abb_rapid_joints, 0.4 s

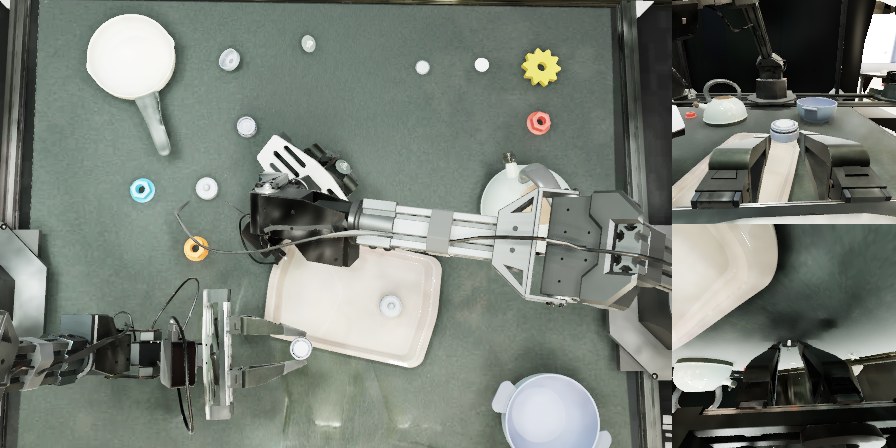R joints -10 50 -30 -27 89 -50, 180 -15 12, 38 -36 -85, 71 71 1, 21. L joints -16 28 57 -15 -88 2, -55 40 95, 1 -100 8, -100 -1 0, 24. Camera 7 17 856, 11 -3 -99, 0 -100 3
T_ROB_R: MoveAbsJ [-9.7,49.7,-29.6,-26.7,88.7,-49.7], vmax, fine, tool0;
T_ROB_R: g_MoveTo 21.3;
T_ROB_L: MoveAbsJ [-16.4,27.9,57.2,-15.4,-88.4,2.1], vmax, fine, tool0;
T_ROB_L: g_MoveTo 24.4;

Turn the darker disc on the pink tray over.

T_ROB_R: MoveAbsJ [-11.4,43.5,-25.0,-22.0,84.8,-54.7], vmax, fine, tool0;
T_ROB_R: g_MoveTo 11.1;
T_ROB_L: g_MoveTo 15.3;
